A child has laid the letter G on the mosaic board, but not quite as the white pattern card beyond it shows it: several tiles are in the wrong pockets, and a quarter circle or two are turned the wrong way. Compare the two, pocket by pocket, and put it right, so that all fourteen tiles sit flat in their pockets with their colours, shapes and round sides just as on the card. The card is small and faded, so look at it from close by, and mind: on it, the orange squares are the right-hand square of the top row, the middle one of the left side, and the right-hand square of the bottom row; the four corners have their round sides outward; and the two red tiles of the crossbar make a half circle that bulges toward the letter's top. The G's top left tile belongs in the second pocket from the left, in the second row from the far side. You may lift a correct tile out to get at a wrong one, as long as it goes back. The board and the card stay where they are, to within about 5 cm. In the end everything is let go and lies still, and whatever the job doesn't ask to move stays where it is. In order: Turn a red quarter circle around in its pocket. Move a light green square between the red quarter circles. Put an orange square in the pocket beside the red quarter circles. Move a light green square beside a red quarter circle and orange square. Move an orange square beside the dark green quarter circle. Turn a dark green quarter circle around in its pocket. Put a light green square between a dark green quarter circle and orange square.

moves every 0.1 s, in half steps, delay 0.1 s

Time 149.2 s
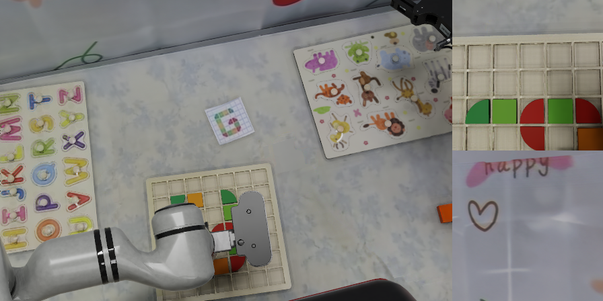C574 R569686372454524585588502547064e596677252 L493738275505600506513506401024e438647258

L492504478502498498500
L495502485e487514483
L493504486
L496502487502500498500
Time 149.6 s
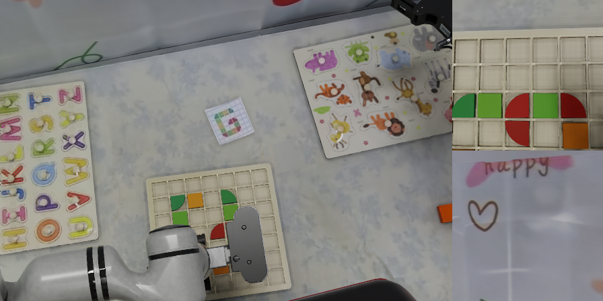C574 R569686372454524585588502547064e596677252 L492739271506599508514507401024e435649255

L498502491
L496508497
L498512502
L498508500
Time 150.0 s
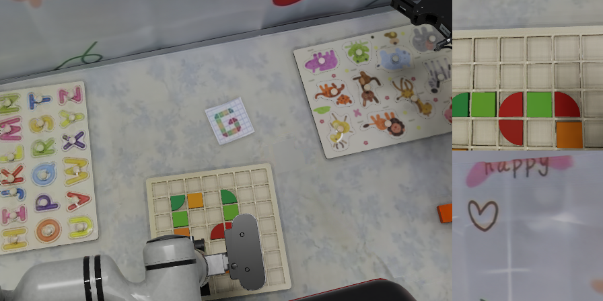C574 R569686372454524585588502547064e596677252 L492740269507599510514508401024e434650253

hold
hold
hold
L500506500
L502510500
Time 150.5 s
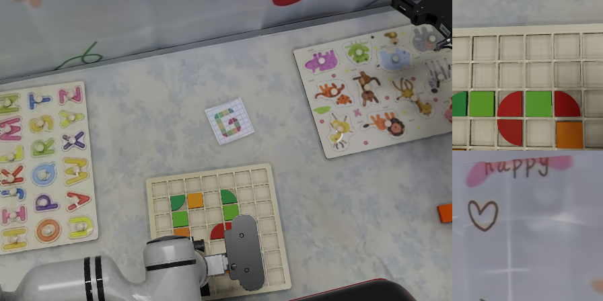C574 R569686372454524585588502547064e596677252 L491741269507599510514508401024e435651253

L500510498
L500506498
L499504496
L497502495
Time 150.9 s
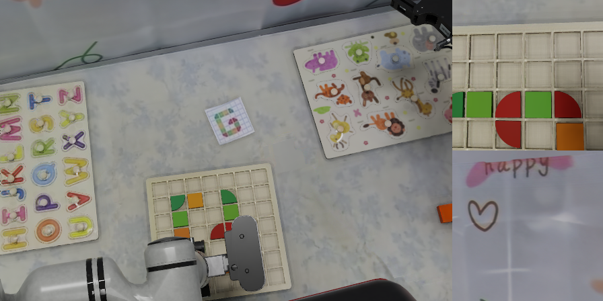C574 R569686372454524585588502547064e596677252 L492742269507599510514508401024e435652252

L497500495
L494500499
L494502499
L496502499
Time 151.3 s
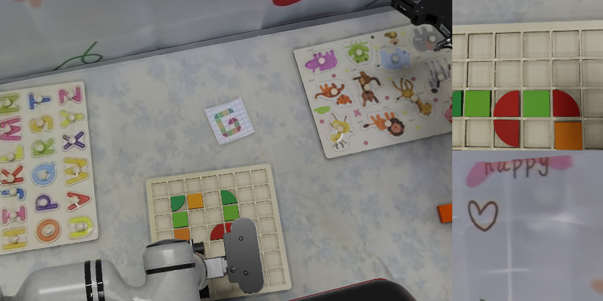C574 R569686372454524585588502547064e596677252 L491743268507599509514508401024e434652252

hold
hold
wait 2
L498500500500500500514
L500498500500500500506
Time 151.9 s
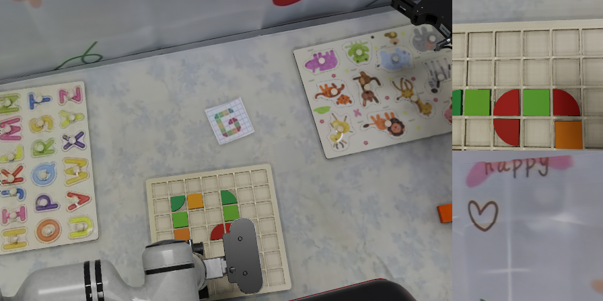C574 R569686372454524585588502547064e596677252 L491743268507599509514508401026e434652252

L500494500
L500492500
L500482502490500508500
L500474502480500516500
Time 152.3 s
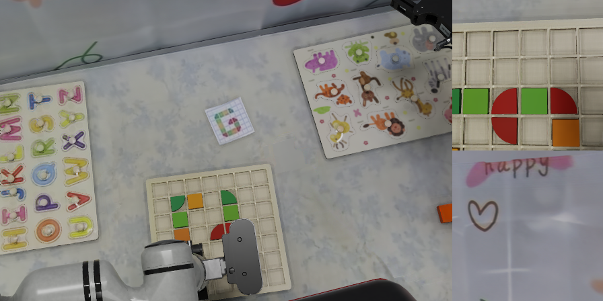C574 R569686372454524585588502547064e596677252 L490742268506600507514507401031e435651253

L505478527488500510500
L502486549
L495492566
L493494574
